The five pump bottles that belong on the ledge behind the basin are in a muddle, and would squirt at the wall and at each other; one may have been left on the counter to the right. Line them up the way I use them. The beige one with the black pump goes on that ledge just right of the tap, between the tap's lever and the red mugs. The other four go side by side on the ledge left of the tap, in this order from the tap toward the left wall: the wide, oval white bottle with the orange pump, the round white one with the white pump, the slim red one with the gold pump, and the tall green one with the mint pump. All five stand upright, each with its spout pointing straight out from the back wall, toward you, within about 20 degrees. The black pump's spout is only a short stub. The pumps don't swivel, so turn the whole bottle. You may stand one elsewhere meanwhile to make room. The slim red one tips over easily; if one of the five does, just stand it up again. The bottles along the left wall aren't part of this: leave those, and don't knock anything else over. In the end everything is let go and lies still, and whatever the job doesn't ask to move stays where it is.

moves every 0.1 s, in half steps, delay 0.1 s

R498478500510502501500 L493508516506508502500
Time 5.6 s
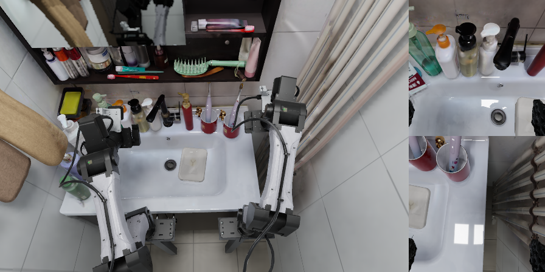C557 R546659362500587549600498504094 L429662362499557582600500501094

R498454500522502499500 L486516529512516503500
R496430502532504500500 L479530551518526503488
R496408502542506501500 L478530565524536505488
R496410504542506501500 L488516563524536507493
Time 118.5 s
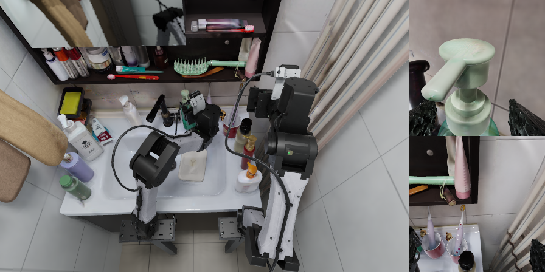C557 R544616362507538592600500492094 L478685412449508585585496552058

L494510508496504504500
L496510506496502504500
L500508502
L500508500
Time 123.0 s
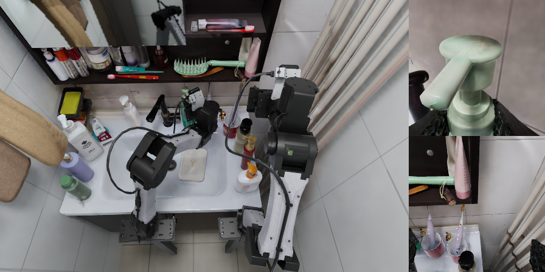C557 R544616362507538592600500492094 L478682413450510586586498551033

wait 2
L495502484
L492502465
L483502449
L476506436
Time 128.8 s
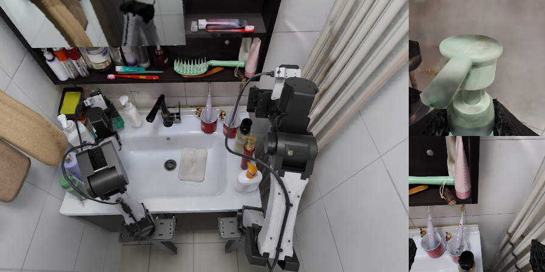C557 R544616362507538592600500492094 L389681412467508594594496534033

hold
hold
L500506500
L500506500
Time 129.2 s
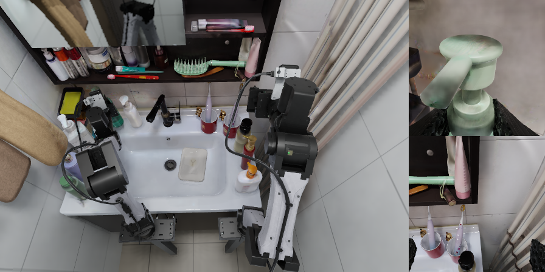C557 R544616362507538592600500492094 L389679413467506594594497533033

L500504500
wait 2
L492508508
L485512515496498498490
L479518521
L477520521494498498490
L479518521494498498490
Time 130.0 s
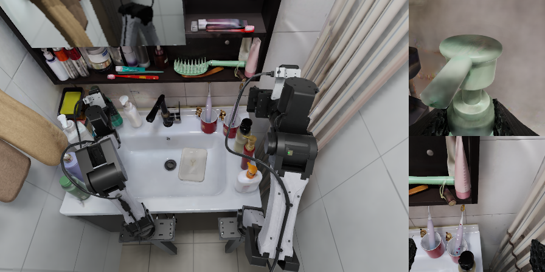C557 R544616362507538592600500492094 L387681416466507594594497534033

L479516521494500498490
L483514519494500498490
L485518517492500498490
L491526510492500498490
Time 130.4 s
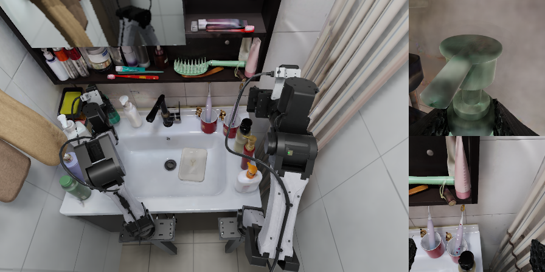C557 R544616362507538592600500492094 L383681419465505594594497535033

L498530504490502495490
L500534500492502496490
L500532498492502498490
L502532498492502498490
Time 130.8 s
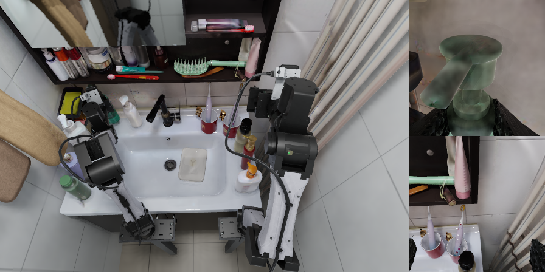C557 R544616362507538592600500492094 L382682420465506594594497535033

L502532498494500498490
L504528498
L504528496
L504524496
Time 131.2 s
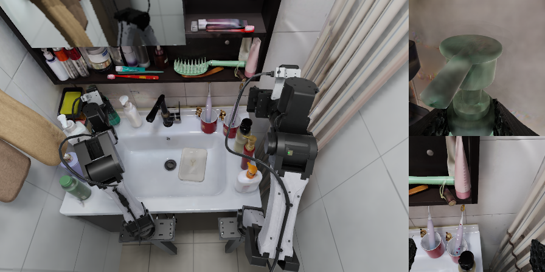C557 R544616362507538592600500492094 L382685420466508594594497535033

L504518494
L504518494
L504518494
L504518494
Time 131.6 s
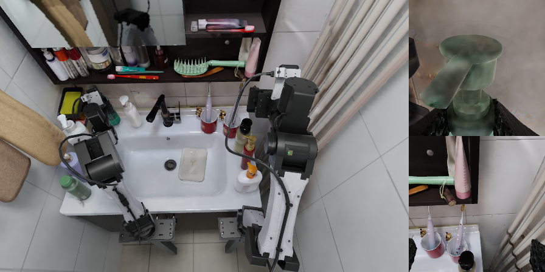C557 R544616362507538592600500492094 L382685420466508594594497535033

L504520494
L504520494
L504518494
L502514496
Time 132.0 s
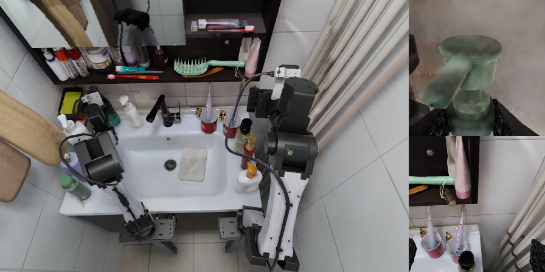C557 R544616362507538592600500492094 L382687420466509594594497535033

L502506498
L502506500
L502506500
L502506500
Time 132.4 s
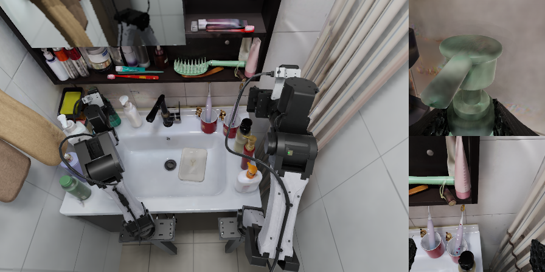C557 R544616362507538592600500492094 L383687420466508594594497535033

L502506500
L502506500
L500504500
L500504500
L500506500
L500506500
L500504500498500498524
L500504500498502498524
L500504500498502498516
L500504500
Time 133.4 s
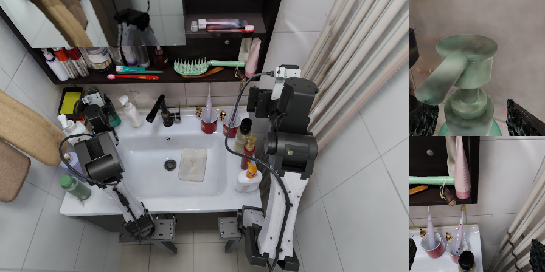C557 R544616362507538592600500492094 L383687420466508594594497535056

L502504500
L502504500
L502504500
L500504500
L500504500
L500504500
L498504500
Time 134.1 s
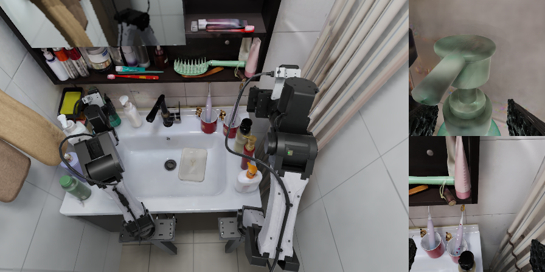C557 R544616362507538592600500492094 L383687420466508594594497534056

L498504500
hold
hold
hold
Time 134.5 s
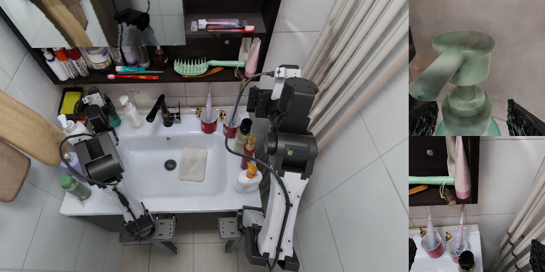C557 R544616362507538592600500492094 L383687420467509594594497534056

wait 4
L503496486
L510496473
L517494457
L523482445
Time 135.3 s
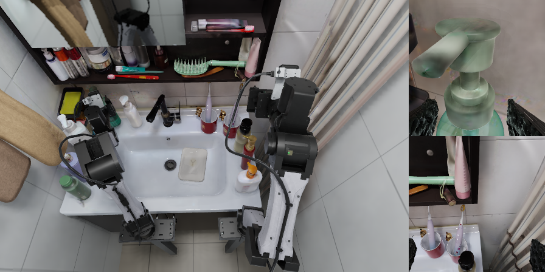C557 R544616362507538592600500492094 L383690418466512593594496534056

L527458450508502504500
L531448458510506507500
L542450462508514504500
L552458463506520504500
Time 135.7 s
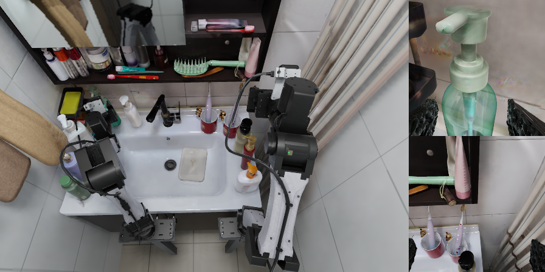C557 R544616362507538592600500492094 L387689411468513594594496533056

L569460460502528504500
L581462457500534504500
L564474468500526504500
L570480468498530504500
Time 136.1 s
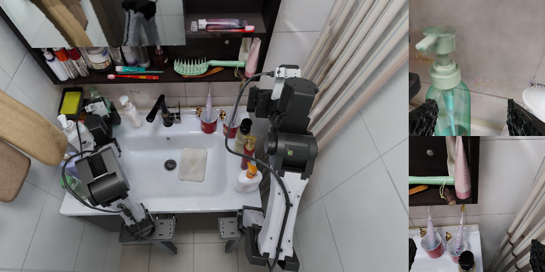C557 R544616362507538592600500492094 L395683406479511597598495522056

L578490467494534504500
L582494465492534504500
L592484463496538506500
L598486464496540506500
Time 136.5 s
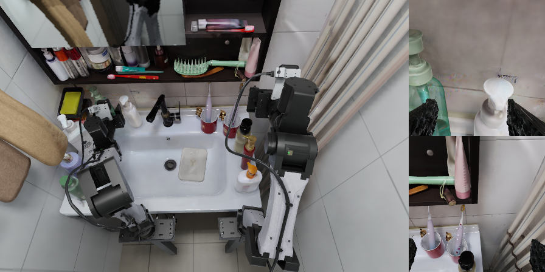C557 R544616362507538592600500492094 L404680402493512599600495508056

L594496466494538504500
L602498466494540504500
L608500466494544506500
L602504466494540506500
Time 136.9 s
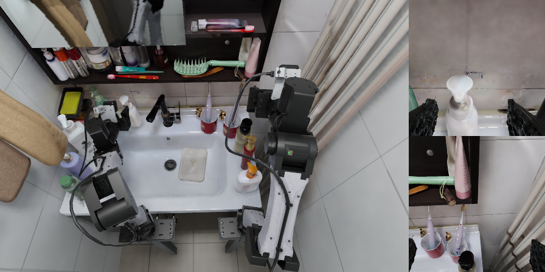C557 R544616362507538592600500492094 L416678398509514599600495491056

L602502464494542506500
L606504462492542506500
L598506464494540506500
L600508462494540506500
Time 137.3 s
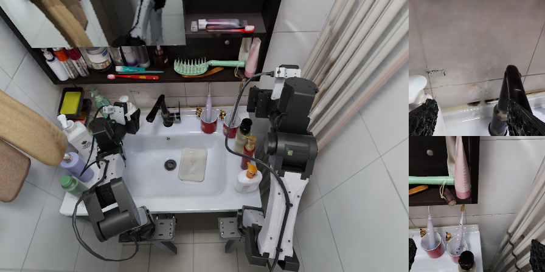C557 R544616362507538592600500492094 L429676395527516595596496473056

L601510460494542506500
L597512460494540504500
L599512458496540504500
L601512456496542506500
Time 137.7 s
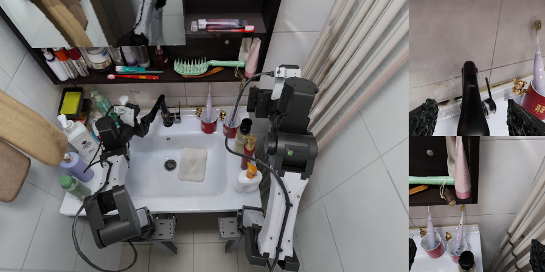C557 R544616362507538592600500492094 L442676391544519588590496456056

L595514458496540506500
L595514456496540506500
L595514456498540506500
L591510457500538506500
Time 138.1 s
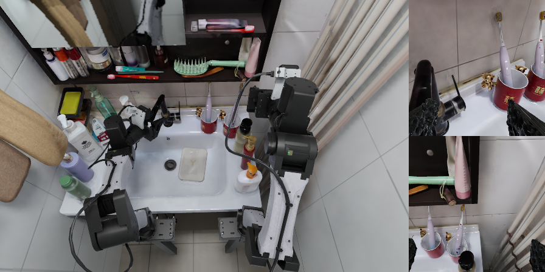C557 R544616362507538592600500492094 L456678387559521578580495441056

L591508457502540506500
L593506455502540506500
L587504459502538506500
L589504459502540506500
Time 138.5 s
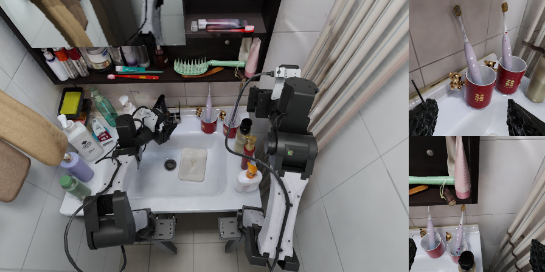C557 R544616362507538592600500492094 L469680382572523566568495427056

L590504461502540506500
L584502467502538504500
L586502467502540504500
L586502465502540506500
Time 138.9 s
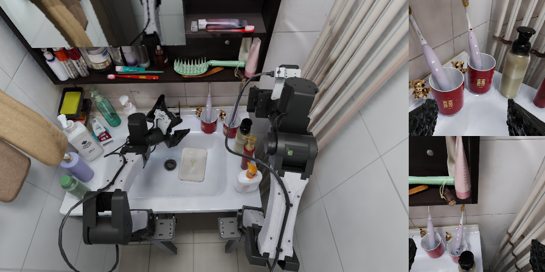C557 R544616362507538592600500492094 L484682377583525550552495415056

L582500467502538504500
L584502463502540504500
L586504463502540504500
L580504465502538504500
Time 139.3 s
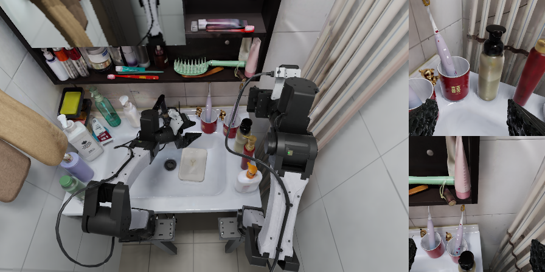C557 R544616362507538592600500492094 L497683373590527533536496407056

L582502463504540504500
L582502461504542504500
L578502463502538504500
L580502461504540504500
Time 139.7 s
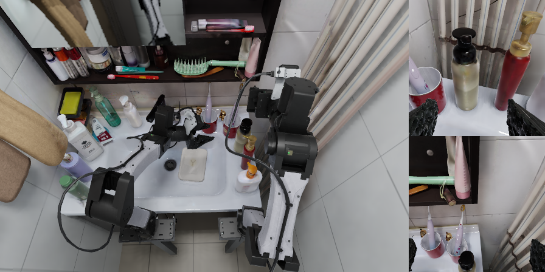C557 R544616362507538592600500492094 L510683369594529516518497402056

L578502463504538504500
L576500464504536502500
L566502466504532502500
L554502469504528502500
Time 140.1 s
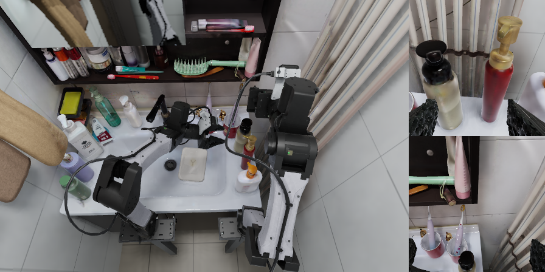C557 R544616362507538592600500492094 L520683367595530504504498400056

L546500473504526502500
L538500474502522502500
L530502474502518500500
L526502473500516500500
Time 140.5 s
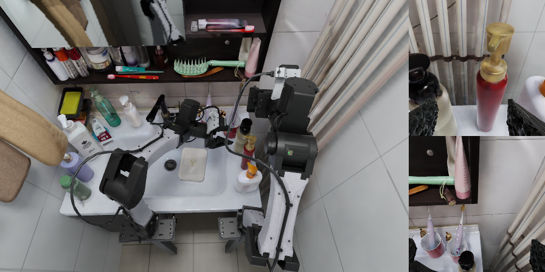C557 R544616362507538592600500492094 L526683365595531496496501400056

L526502475500516500500
L527500478500518500500
L527502478500518500500
L526502475500518502500
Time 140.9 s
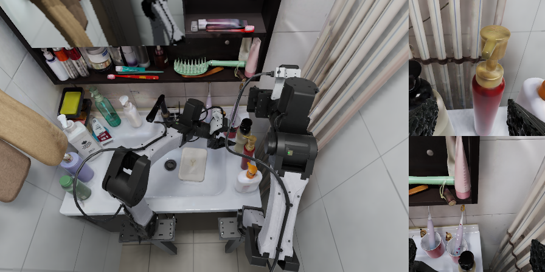C557 R544616362507538592600500492094 L529684364595532492492501400056

L519502477500514502500
L515502477498512500500
L511502479498510500500
L509502481498510500500
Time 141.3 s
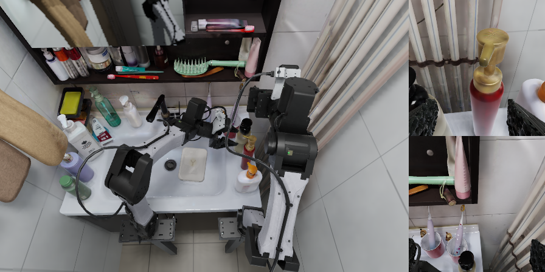C557 R544616362507538592600500492094 L531684364594532490489502401056

L509502481498510500500
L509502481498510500500
L509500485498508500500
L505500490
L502498496
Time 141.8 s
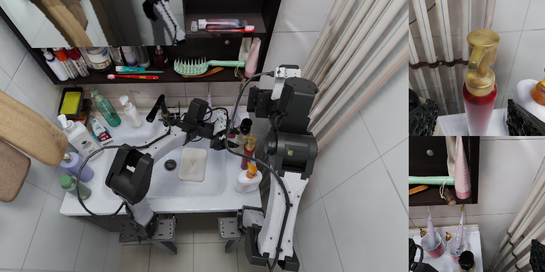C557 R544616362507538592600500492094 L532684362594532486485501401056

hold
hold
hold
hold
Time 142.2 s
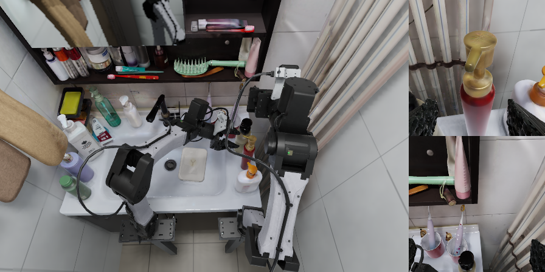C557 R544616362507538592600500492094 L532684361594532486485501401056

L516508493
L531516486
L543520485
L542524495502494500500
L534526504500490500500
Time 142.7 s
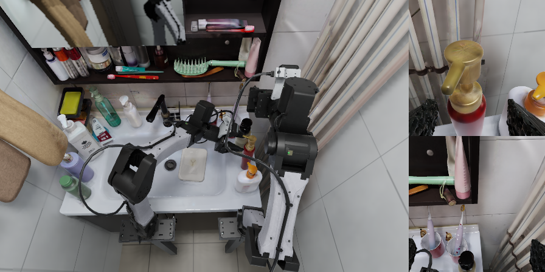C557 R544616362507538592600500492094 L537684358593531481480501402056

L519524511500488502500
L515522513500488502500
L515520513500490502500
L517520509500490502500
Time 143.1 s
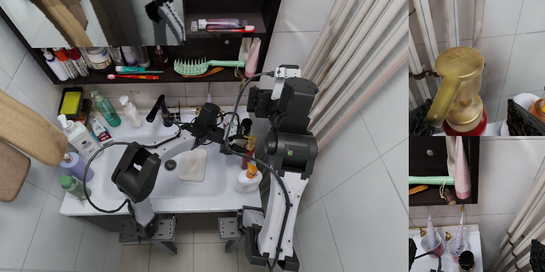C557 R544616362507538592600500492094 L541686357593531482481501402056

L515520509500490502500
L515514511500490500500
L515514511502490500500
L513514513500490500500
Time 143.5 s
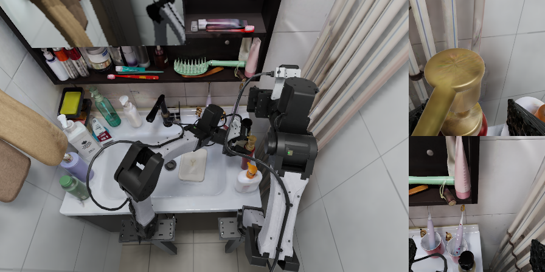C557 R544616362507538592600500492094 L544687356593532482481501402056

L509512513502490500500
L503508514502490500500
L501508514502490500500
L501508512502492500500
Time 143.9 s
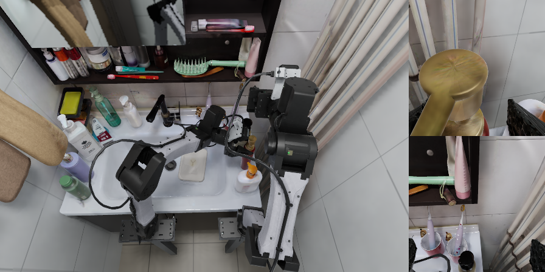C557 R544616362507538592600500492094 L545688356593532482481501402056

L501508512500492500500
L499510510500492500500
L498510506
L498508502
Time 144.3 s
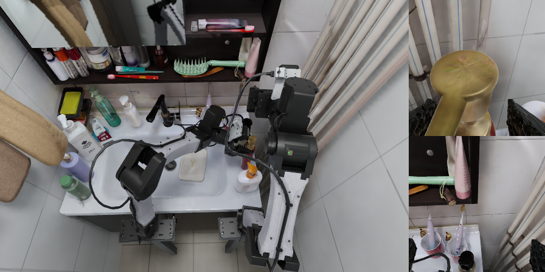C557 R544616362507538592600500492094 L546688358594532485484501401056

hold
hold
hold
hold
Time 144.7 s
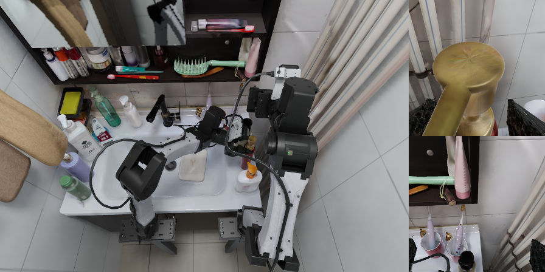C557 R544616362507538592600500492094 L546689358594532486485501401056

hold
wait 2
L500498498500502500467
L500498498500502500467
L500498500500502500483
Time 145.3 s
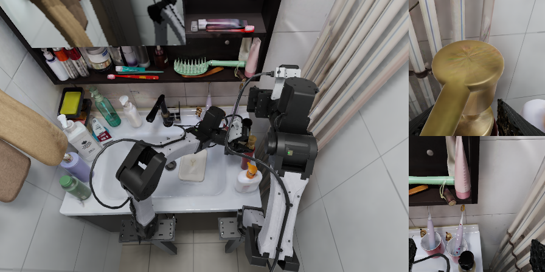C557 R544616362507538592600500492094 L545689358594532486485501401037

L500498500500502500491
L500498498500502500491
L500498500500502500492
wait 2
L500490500
L500482500
L500472500
L500464500
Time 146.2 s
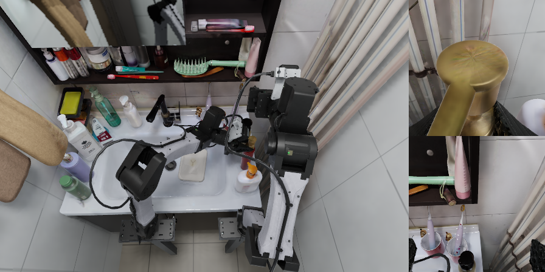C557 R544616362507538592600500492094 L545689358593533486485500401032

L500464500
L502464502506500494490
L502464502506500492490
L502464502508500492490
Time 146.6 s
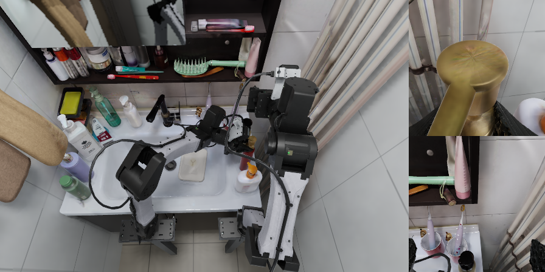C557 R544616362507538592600500492094 L545689358593534485485498401032

L502464502508500492490
L502464502508500492490
L502464502506500492490
L502464502506500492490
L502466502506500492490
L502468502506500494490
L502476502506500494490
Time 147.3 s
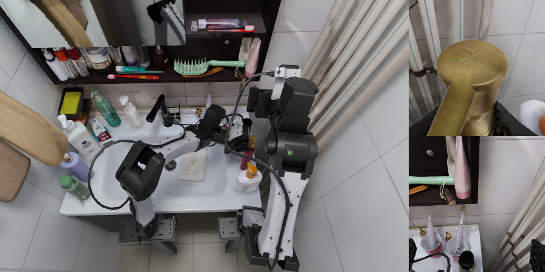C557 R544616362507538592600500492094 L545687358593533486485499401032

L502486502
hold
hold
hold
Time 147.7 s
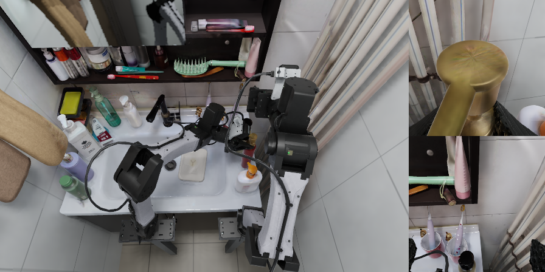C557 R544616362507538592600500492094 L545685358594532486485501401032

L478500505500492500490
L455496509500484500490
L429494512500474500490
L413496521500466500490
L416502527500466502490
L418510529498464502490
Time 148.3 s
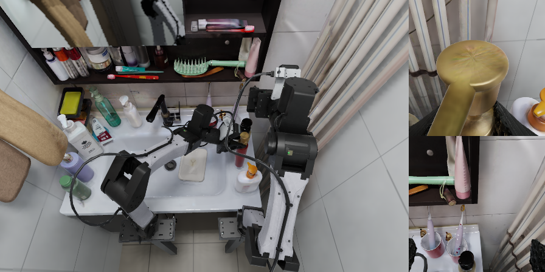C557 R544616362507538592600500492094 L536681358595530496495503400032

L416516529496464504490
L410518527496462504490
L406516528496460504490
L406518524496460504490
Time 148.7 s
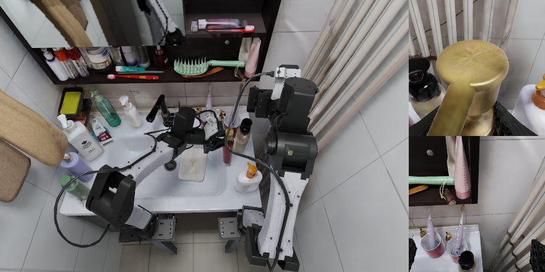C557 R544616362507538592600500492094 L522679361595530512511503401032

L408524525494462504490
L406528524492462504490
L404534524490460503490
L405536520490460505490
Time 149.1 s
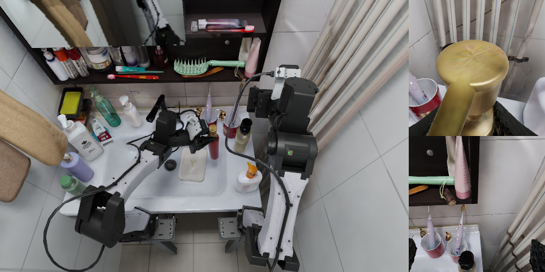C557 R544616362507538592600500492094 L507676364592528529529505404032

L405536518488460505490
L405538518488460505490
L405544518486462505490
L405548518484462505490
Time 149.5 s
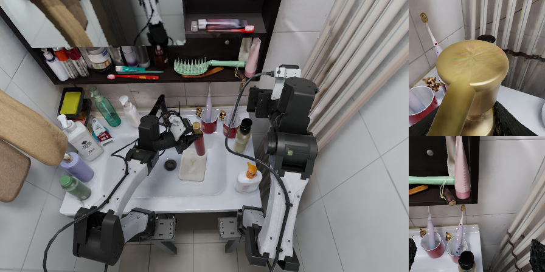C557 R544616362507538592600500492094 L491675367584526548548506413032

L405548518482462503490
L405548516482462503490
L405548514482462501490
L405546514484464501490
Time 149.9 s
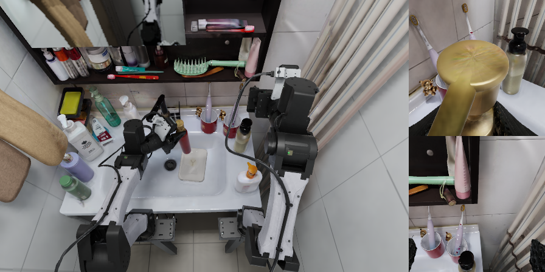C557 R544616362507538592600500492094 L477675370575527561562505422032

L407546514484464499490
L409546515484466499490
L411546515484468499490
L411544515484468497490
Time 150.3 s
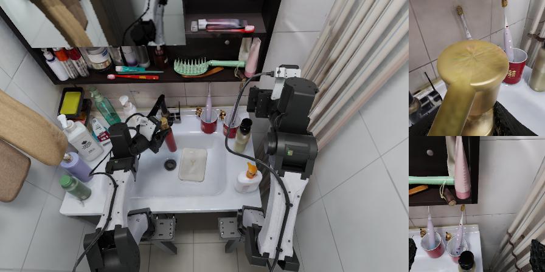C557 R544616362507538592600500492094 L462676373561527574576505435032

L411542517486468497490
L411542521486468495490
L412542523486468495490
L410540531488466495490
